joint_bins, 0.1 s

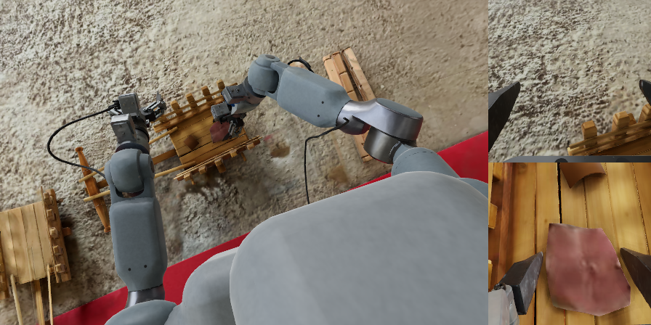R joints -25 77 -31 49 -6 -6 -58, 442 36 49, -11 53 -84, 99 13 -5, 71. L joints 70 -74 -25 -102 -15 37 1, 550 217 240, 82 -12 -56, -14 -99 1, 101. Camera 108 58 1191, 18 -6 -98, -31 -95 0

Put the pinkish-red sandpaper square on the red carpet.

128 128 128 128 128 128 128 161 128 128 128 128 128 128 128 255
